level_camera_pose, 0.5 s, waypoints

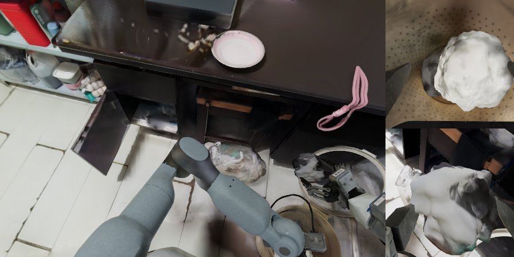R 357 630 206, -31 58 76, 79 -28 54, 80. L 414 908 -3, 53 85 -6, -9 -2 -100, 101. Camera 1195, 0 88 48, 100 0 0
R589658302469558576579472554080 L603727249553585494491498400101

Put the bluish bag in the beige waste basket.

R589658302469558576579472554040 L601718249553585494491498400101
